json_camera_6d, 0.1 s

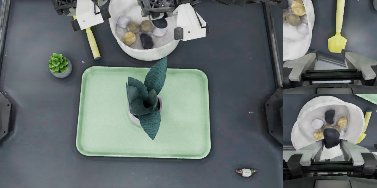R 45 -210 737, -29 17 94, -91 26 -33, 36. L -151 -246 775, 2 17 99, -93 36 -4, 53. Camera 791, 1 -28 -96
{"right": {"position": [0.045, -0.210, 0.737], "rotation": [0.301, 0.951, -0.076, -0.909, 0.261, -0.326], "gripper": 0.036}, "left": {"position": [-0.151, -0.246, 0.775], "rotation": [0.362, 0.918, -0.164, -0.932, 0.361, -0.040], "gripper": 0.053}}

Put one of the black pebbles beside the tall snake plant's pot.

{"right": {"position": [0.061, -0.187, 0.709], "rotation": [0.301, 0.951, -0.068, -0.883, 0.252, -0.396], "gripper": 0.020}, "left": {"position": [-0.134, -0.248, 0.773], "rotation": [0.537, 0.824, -0.180, -0.842, 0.535, -0.066], "gripper": 0.053}}
